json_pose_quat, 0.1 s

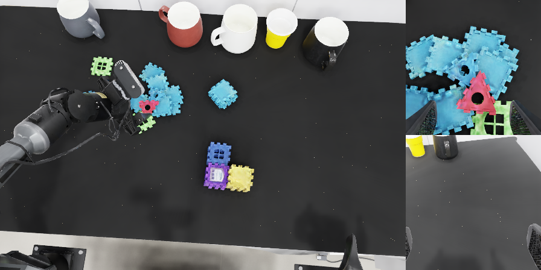R 97 -330 201, 89 -13 -44, -15 -99 -2, 100. L 380 145 57, 41 -39 -83, -79 -61 -10, 64. Camera 98 -28 798, 28 2 -96, 8 -100 0
{"right": {"position": [0.097, -0.330, 0.201], "rotation": [0.032, 0.845, -0.067, 0.529], "gripper": 0.100}, "left": {"position": [0.380, 0.145, 0.057], "rotation": [0.085, 0.852, -0.434, 0.281], "gripper": 0.064}}

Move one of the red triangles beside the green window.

{"left": {"position": [0.378, 0.143, 0.050], "rotation": [0.079, 0.909, -0.307, 0.271], "gripper": 0.065}}
